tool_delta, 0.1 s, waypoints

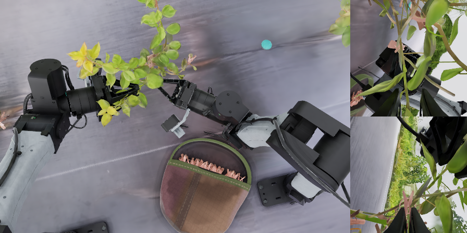R -37 705 198, -91 1 42, -8 -98 -17, 7. L -97 665 169, 91 30 28, 17 -89 42, 21. Camera 828, 0 99 16, 100 0 0

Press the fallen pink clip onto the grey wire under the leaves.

R502489499504501501533 L493510502496497503497
